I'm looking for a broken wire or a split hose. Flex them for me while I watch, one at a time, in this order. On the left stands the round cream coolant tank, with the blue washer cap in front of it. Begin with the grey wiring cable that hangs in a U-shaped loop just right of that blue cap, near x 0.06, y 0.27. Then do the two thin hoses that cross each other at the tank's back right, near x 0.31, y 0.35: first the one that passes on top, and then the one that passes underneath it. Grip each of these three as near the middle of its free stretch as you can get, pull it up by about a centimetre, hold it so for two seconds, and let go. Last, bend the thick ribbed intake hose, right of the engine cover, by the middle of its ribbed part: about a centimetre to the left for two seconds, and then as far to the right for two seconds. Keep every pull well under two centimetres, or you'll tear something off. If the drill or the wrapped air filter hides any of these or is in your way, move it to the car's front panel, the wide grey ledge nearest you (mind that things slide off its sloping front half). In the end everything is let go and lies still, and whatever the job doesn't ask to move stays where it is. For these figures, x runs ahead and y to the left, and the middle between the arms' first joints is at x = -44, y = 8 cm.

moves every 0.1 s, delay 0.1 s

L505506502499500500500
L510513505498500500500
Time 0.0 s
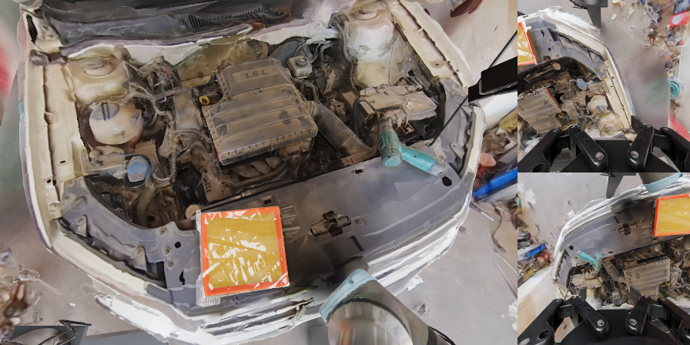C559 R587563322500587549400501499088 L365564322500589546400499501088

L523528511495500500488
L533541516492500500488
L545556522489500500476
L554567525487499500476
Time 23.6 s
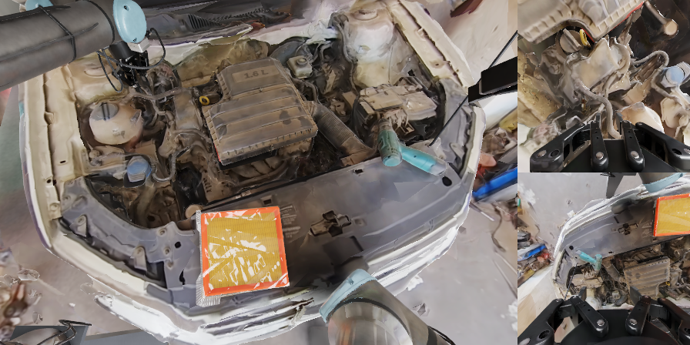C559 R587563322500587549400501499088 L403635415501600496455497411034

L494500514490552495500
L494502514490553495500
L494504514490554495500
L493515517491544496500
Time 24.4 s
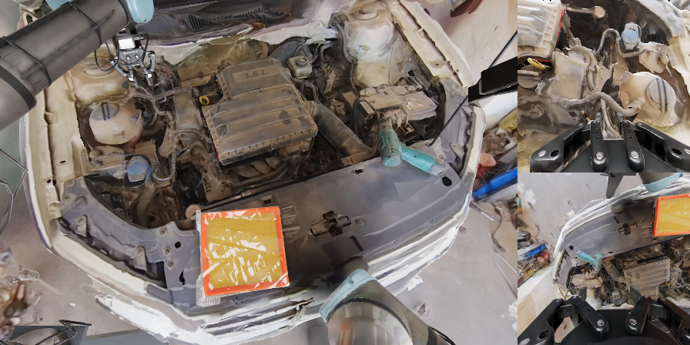C559 R587563322500587549400501499088 L400639422500598482408493461034

L496518508499503500500
L498510505
L499505503
L499503501
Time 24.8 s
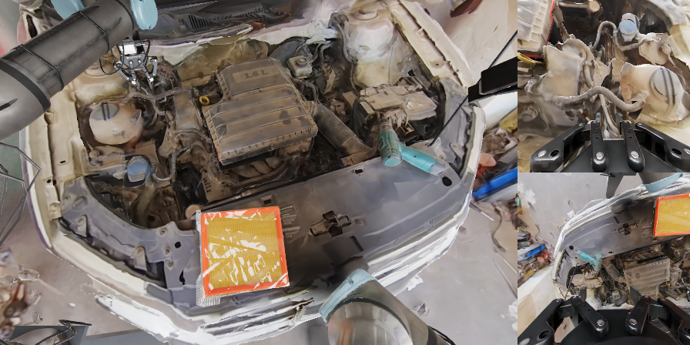C559 R587563322500587549400501499088 L399644425500598481407493465034

hold
hold
hold
hold
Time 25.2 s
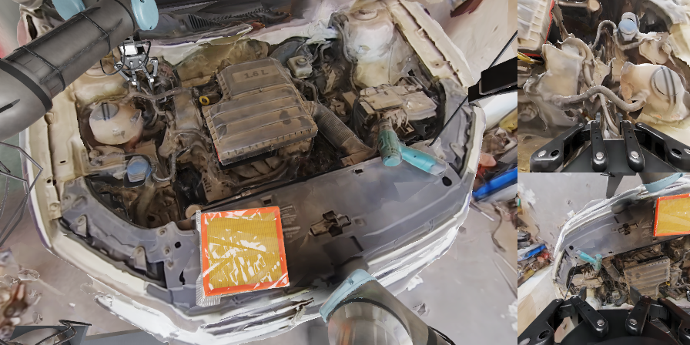C559 R587563322500587549400501499088 L399645425499598480407493465034

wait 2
L501506498498500499500
L502513496495500498500
L503523493491500497500
L503532490488500497500
L503533490489500497500
L502531490490500497500
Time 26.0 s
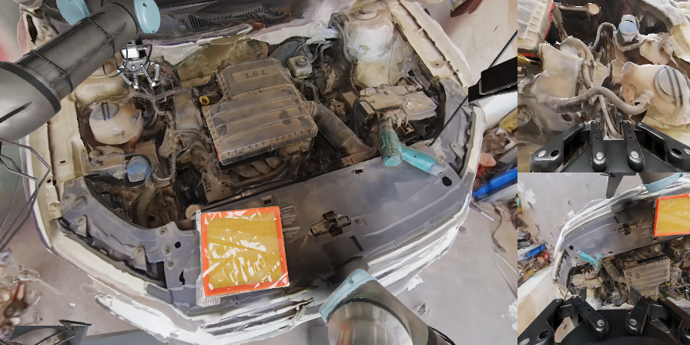C559 R587563322500587549400501499088 L399651423501596473406492466034

L502527492493500498500
L502523493496500499500
L501516495
L501511497
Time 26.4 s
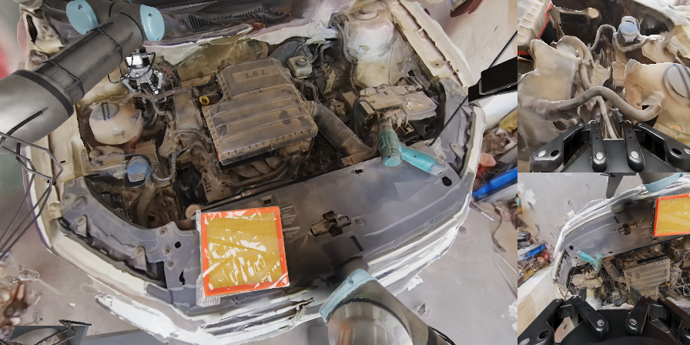C559 R587563322500587549400501499088 L400657421503595468406492466034

L501507498500500500466
L501504499500500500466
L501502499500500500466
hold
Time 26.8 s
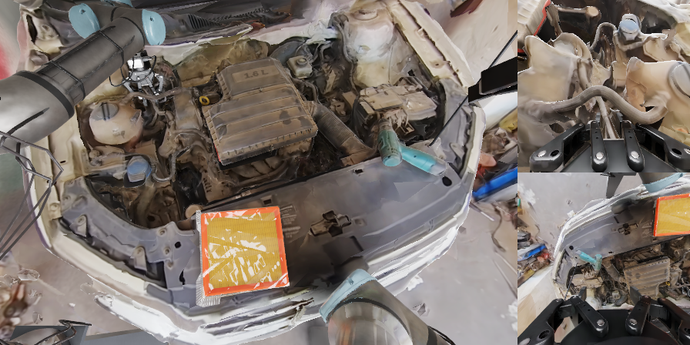C559 R587563322500587549400501499088 L400658421503595468406491466025

L501500499500500500476
L501499500500500500483
L501499500500501500483
L501499500500501500483
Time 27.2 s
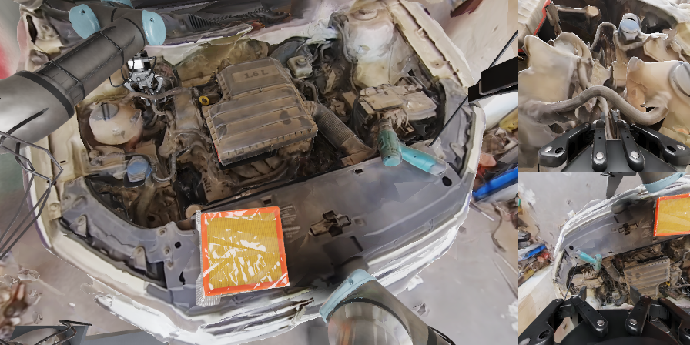C559 R587563322500587549400501499088 L400659421503595468406491466018

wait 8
L501498500
L501496501
L502493501
L502490502
L502489502
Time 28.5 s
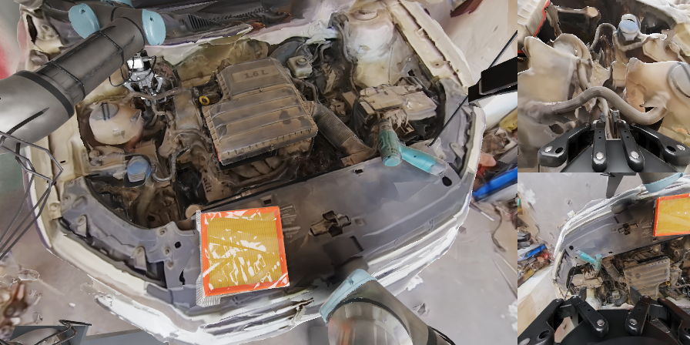C559 R587563322500587549400501499088 L400658420503595467406491467017

L502490502
L501492502
L501493502
L501495503
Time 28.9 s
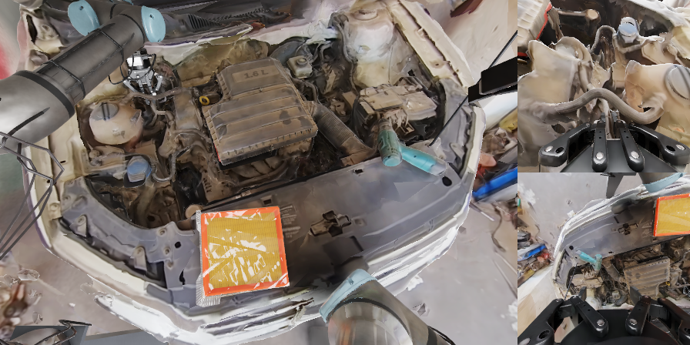C559 R587563322500587549400501499088 L400656420503594467406491467015

L500496503
L500496503
L500497503
L500497502
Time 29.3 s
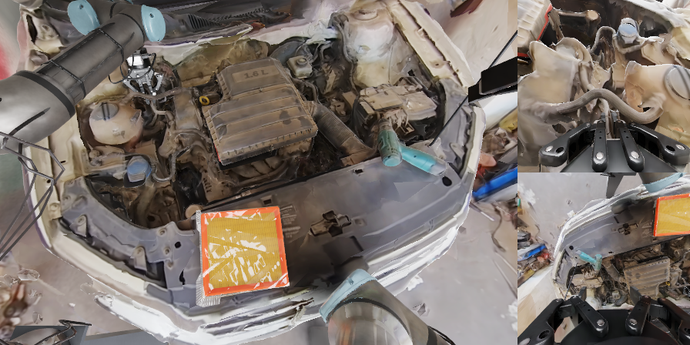C559 R587563322500587549400501499088 L400656421503594467406491467015

L500497502
L500497502
L500497502
L500497502
L500497502
L500497502
L500497502
L500496502
L500496502
L500496502
L500496502
L500496502
L500496502
L500496502
L500496502
L500496502
L500496502
L500496502
L500496502
L500496502
L500496502
L500496502
L500496502
L500499502
L500502501
L499505501
L499507500
L499506500501500500524
L500505500501500500524
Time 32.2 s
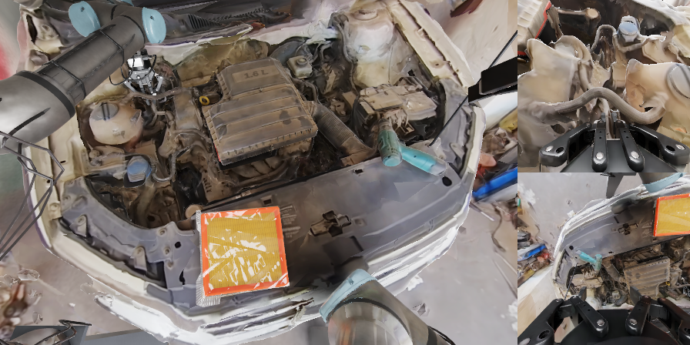C559 R587563322500587549400501499088 L400658421503595467406491467015

L500503500500500500524
L500502500500500500524
L500501500500500500518
hold
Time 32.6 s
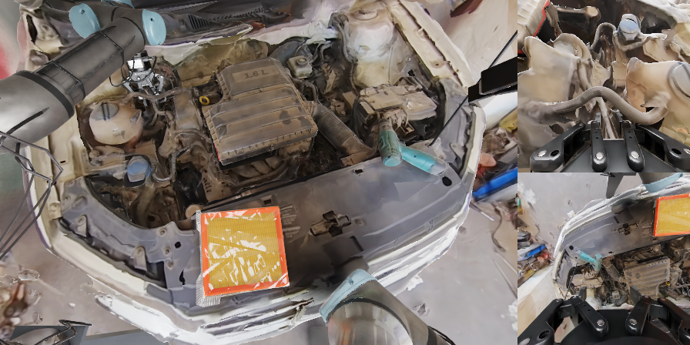C559 R587563322500587549400501499088 L400658421503595468406491467036

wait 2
R499506506499499500500 L500493502502500500500
R498513511498497499500 L499485504504500501500
R495527524496494499500 L499472508508499502500
R492541535494491498500 L498459512511499503500
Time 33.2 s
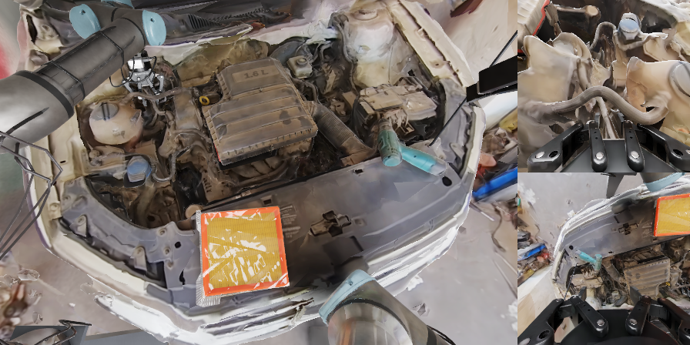C559 R587564324500588548400501498088 L400657421502595469406492467038

R489555548492488498500 L498450512513501502500
R487566557490486497500 L498445512515503501500
R485573563489484497500 L498437504517507499500
R484578567488483497500 L497430497518511497500
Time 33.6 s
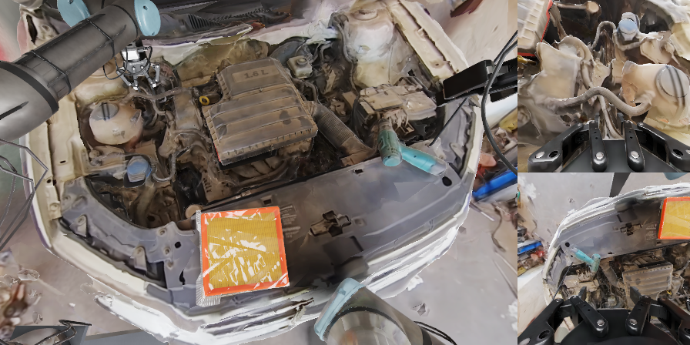C559 R585577336497591542401503488088 L399646424501598480406494467038

R484580569488482496500 L493432473518511498514
R483581569488482496500 L488437452518511499514
R484580570488482496500 L483443432517509501526
R484580570489482496500 L480449419516508502526
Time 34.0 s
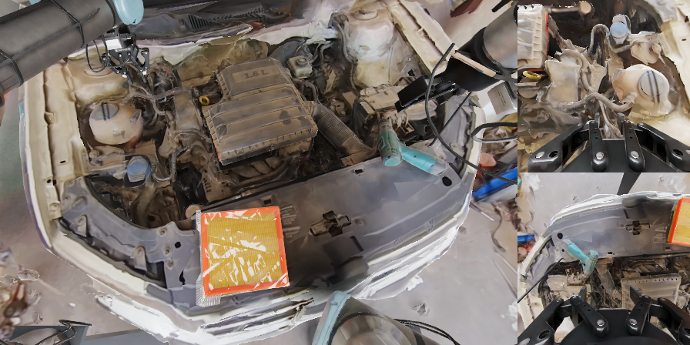C559 R581596352494595532404503473088 L397631417501600494403499475047

R484580571489482496500 L478453412516507502529
R484580571489482496500 L477455408516507502524
R484580571488482496500 L477456407516507502528
R484580570488482496500 L477457406515507502524
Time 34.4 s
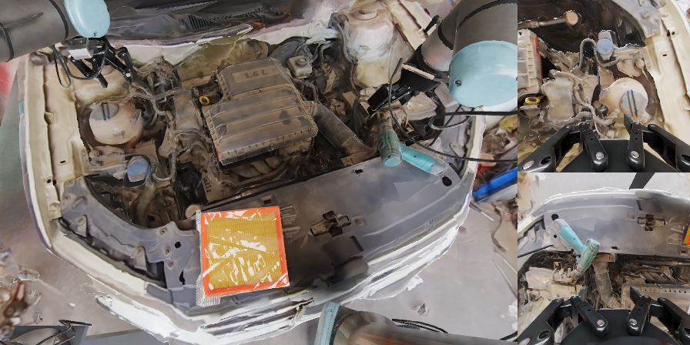C559 R577615369493597522409503459088 L392619397499600507402501481072

R484580568488482497500 L477457406515507503516
R485579566489482497500 L477458406515507503512
R487576558491487498500 L478460412515506503500
R489572550494491498500 L479463417514506502500
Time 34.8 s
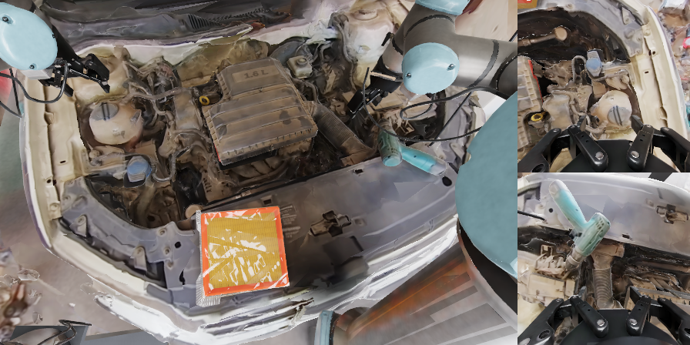C559 R574634385494599511416501446088 L386609374498598520401500486088

R491562538497495499500 L483470432512505502500
R493552529498497499500 L486476445509504501500
R495535519 L491484464506503501500
R497522512 L494489478504502501500
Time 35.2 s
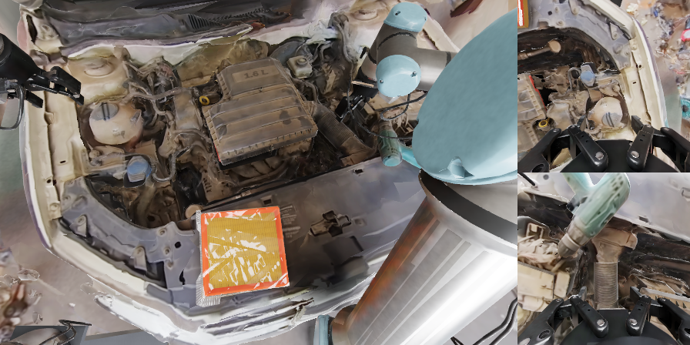C559 R572648394494600508419500442088 L382602358497596529400500490088

R498512507 L497494488
R499506504 L498496494
R500503502 L499497497
L500498499
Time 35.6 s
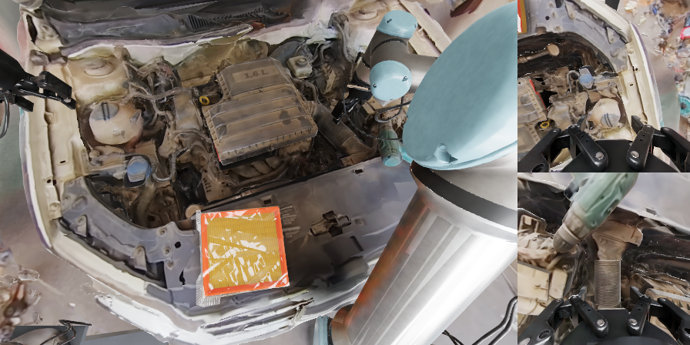C559 R572651395494600507419500442088 L382601356497595530400500491088

hold
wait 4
R499506500
R499513500
R497525501
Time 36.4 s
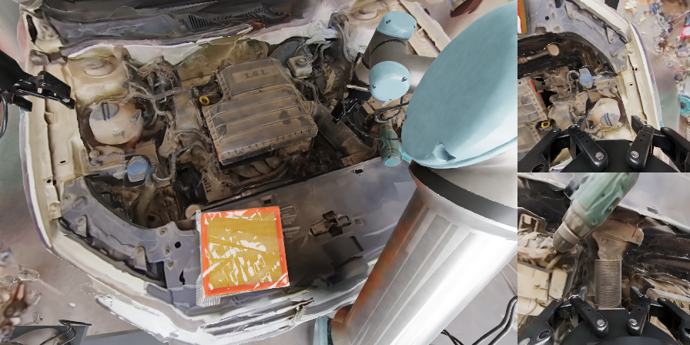C559 R572651396494600508419500442088 L382601355497595531400500491088

R496536500
R495542501
R495546501
R496542501
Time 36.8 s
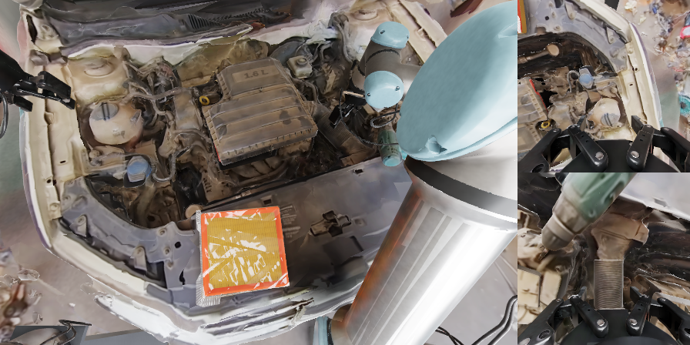C559 R571659396494600508419500442088 L382601356497595531400500491088

R496538501
R497532500
R498527500
R498520500
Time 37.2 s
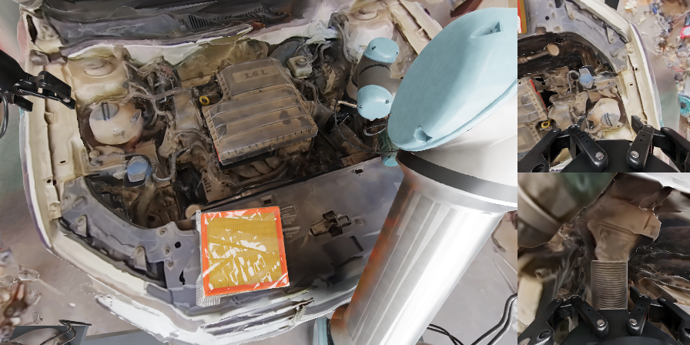C559 R570668397494600508419500442088 L382601356497595531400500491088

R499513499
R499508499500500500460
R499505499500500500460
R499504499500500500460
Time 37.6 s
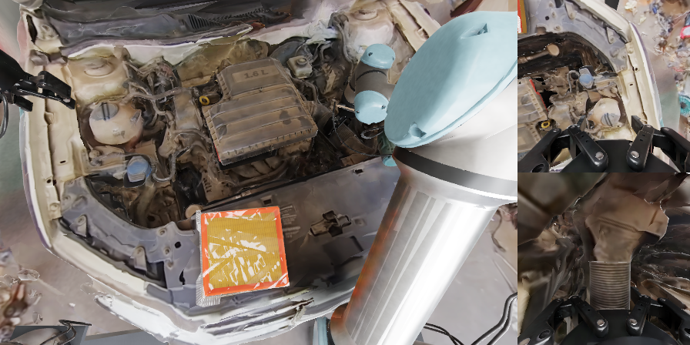C559 R570670397494600508419500442088 L382601356497595531400500491088

R499503499
R500502499500500500460
R500502499500500500460
R500501499500500500460
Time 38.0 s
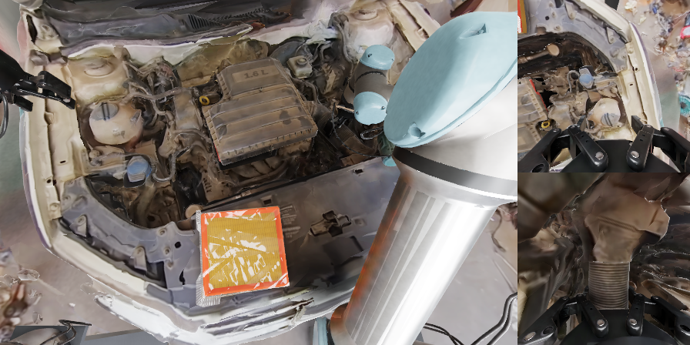C559 R570671397494600508419500442075 L382601356497595531400500491088

R500501499500500500460
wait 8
R498501498
R496501496
R493501494
R490500491
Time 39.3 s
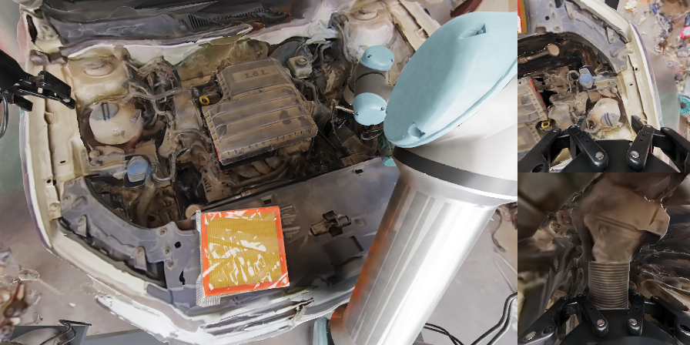C559 R569671397494599508419500442075 L382601356497595531400500491088

R489500491
R489500491
R491500492
R493501493
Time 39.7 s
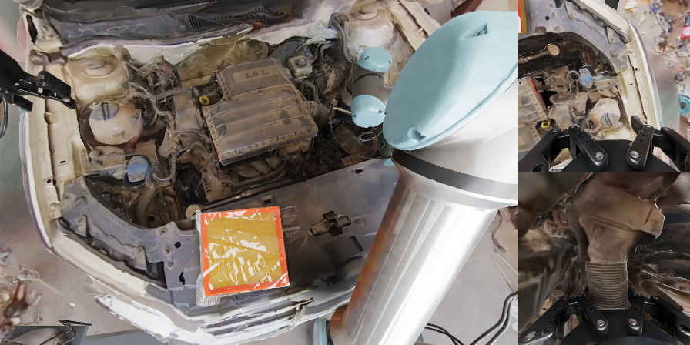C559 R568671395495599509419501442074 L382601356497595531400500491088

R494501494
R495501495
R496501496
R496502496
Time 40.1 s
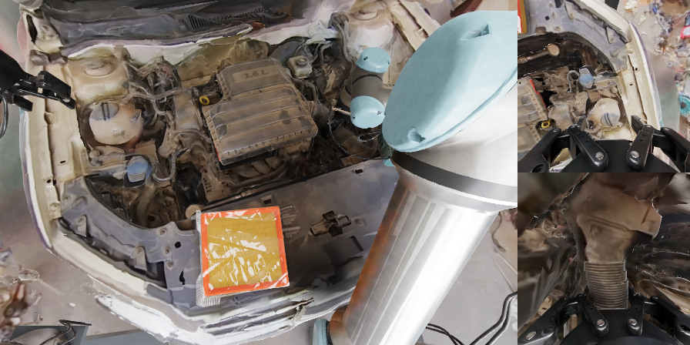C559 R567671395495599509419501442074 L382601356497595531400500491088

R496502496
R496502496
R496502496
R496502496
R496502496
R496502496
R496502496
R496502496
R496502496
R496502496
R496502496
R496502496
R496502496
R496502496
R496502496
R496502496
R496502496
R496502496
R496502496
R496502496
R498502497
R500502499
R505502502
R510502506
R513502508
R516502510
R515502509
R514501509
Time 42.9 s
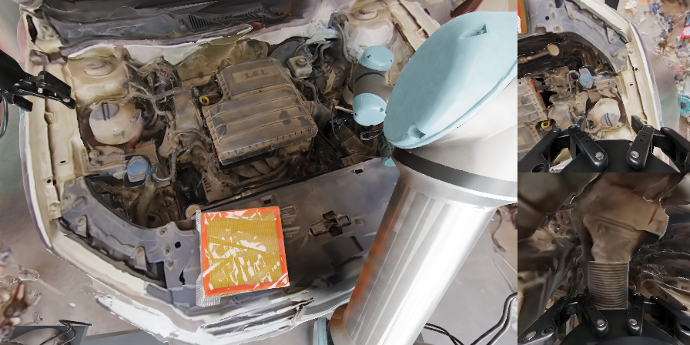C559 R570671397495599509419501442074 L382601356497595531400500491088

R511501507
R509500505
R507500503
R506499502
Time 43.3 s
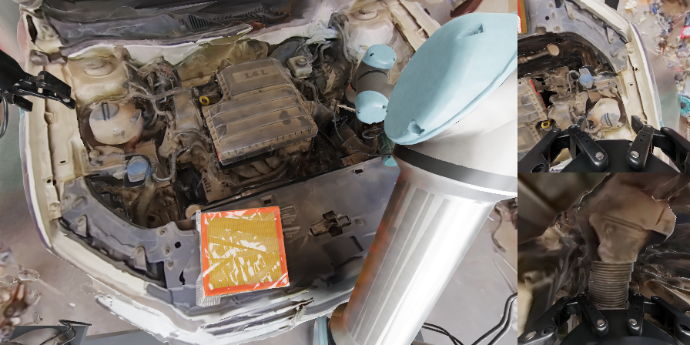C559 R571671398494600508419500441074 L382601356497595531400500491088

R505499502
R505499502
R505499502
R505499502
R505499501
R505499501
R505499501
R505499501
R505499501
R505499501
R505499501
R505499501
R505499501
R505499501
R505499501
R505499501
R505499501
R505499501
R505499501
R505499501
R505499501
R505499501
R502499499
R499499497
R495499495
R493499493
R494499494500500500514
R495499495500500500514
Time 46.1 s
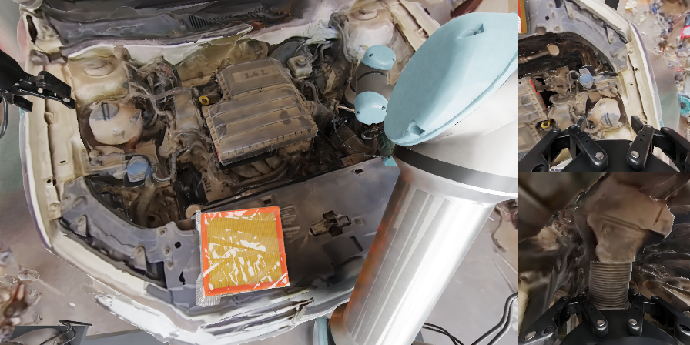C559 R570671397494599508419500441074 L382601356497595531400500491088

R497499496500500500514
R498499497499500500514
R499500498499500500514
hold
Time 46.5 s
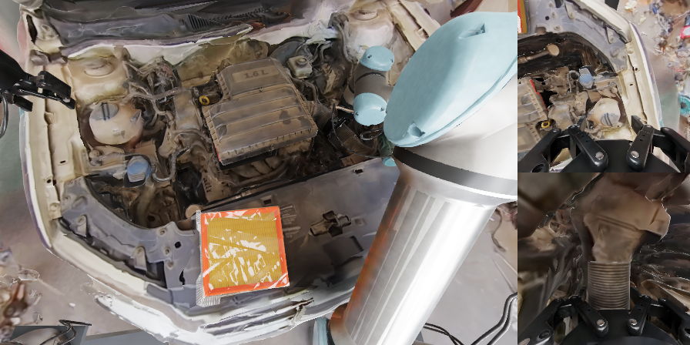C559 R569672396494600508419500441088 L382601356497595531400500491088

hold
hold
hold
hold
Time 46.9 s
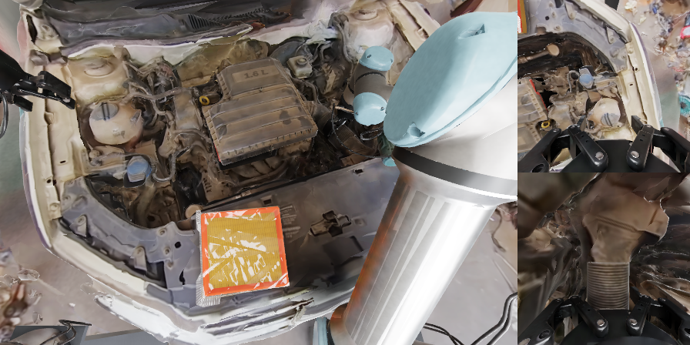C559 R569672396494600507419499441088 L382601356497595531400500491088

hold
R501491499
R501483499
R503466497
R504451497
R506440492
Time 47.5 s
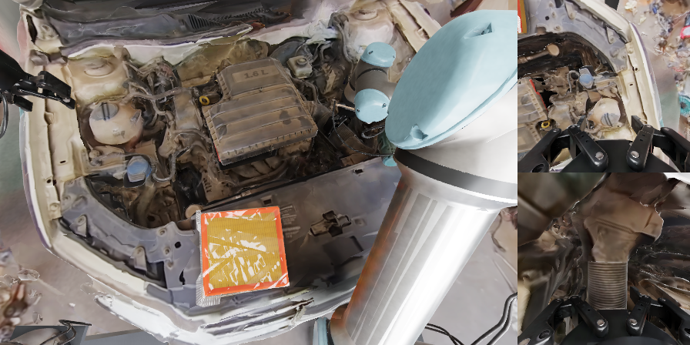C559 R569666396494600507419499441088 L382601356497595531400500491088

R507432489
R507428477
R507427467
R507427458
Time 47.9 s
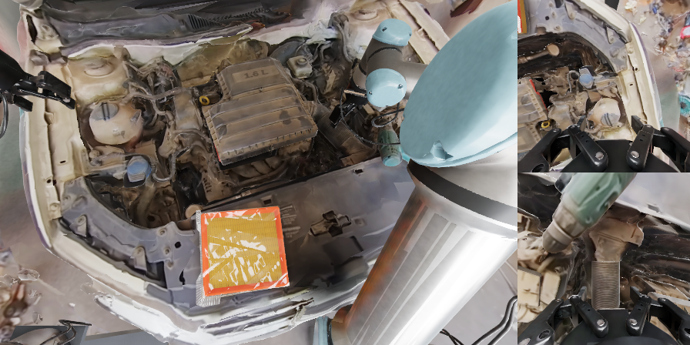C559 R571652394494600507419499441088 L382601356497595531400500491088

R506429451
R506431449
R506434449
R505445456
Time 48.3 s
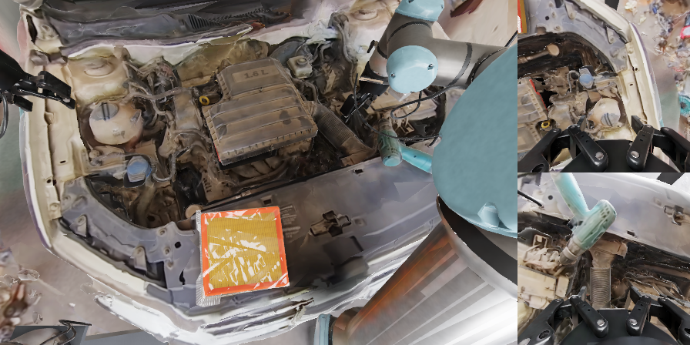C559 R572633382494600508419500441088 L382601356497595531400500491088

R504455463
R502470475
R501482484
R501491491
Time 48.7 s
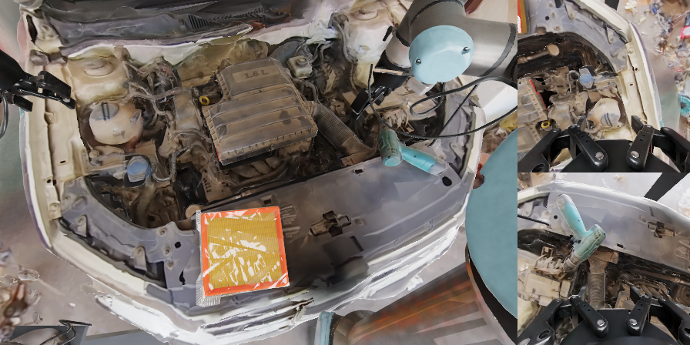C559 R573622374494600508419500441088 L382601356497595531400500491088

R501496495
R501499497
hold
hold
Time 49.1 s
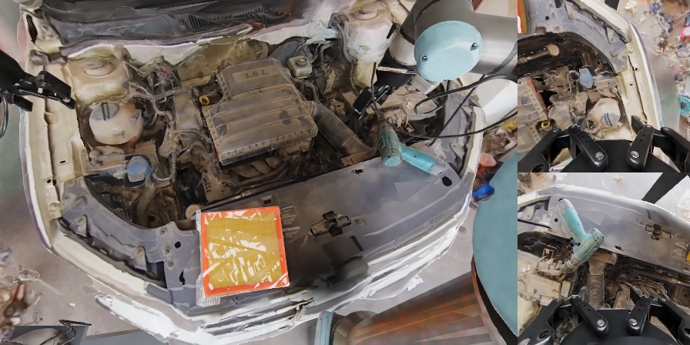C559 R574621373494600508419500441088 L382601356497595531400500491088

hold
hold
hold
hold
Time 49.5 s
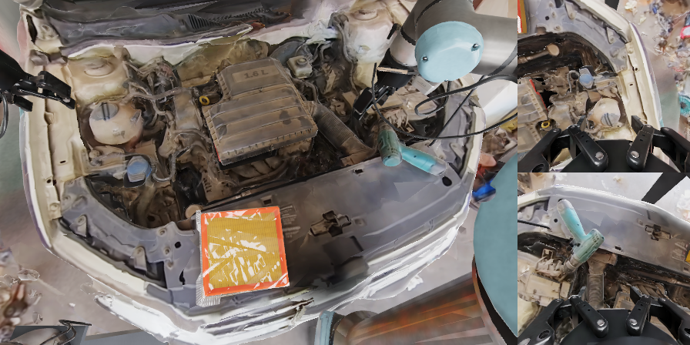C559 R574621372494600507419499441088 L382601356497595531400500491088

hold
hold
hold
hold
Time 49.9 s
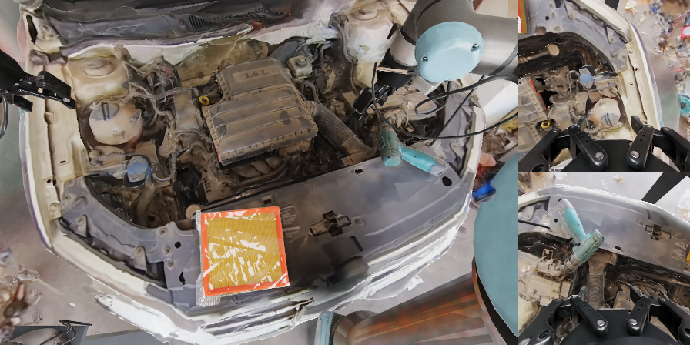C559 R574621372494600508419499441088 L382601356497595531400500491088

hold
hold
hold
hold
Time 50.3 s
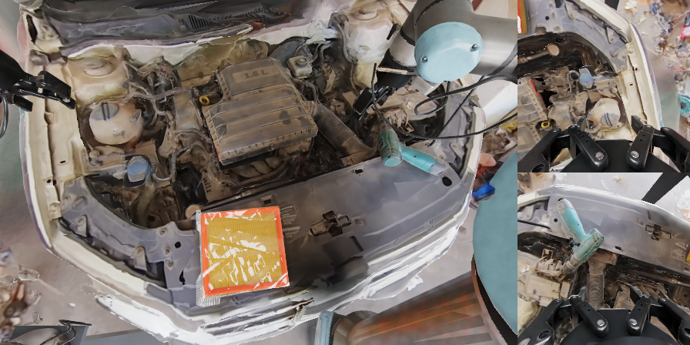C559 R574621372494600507419499441088 L382601356497595531400500491088

done
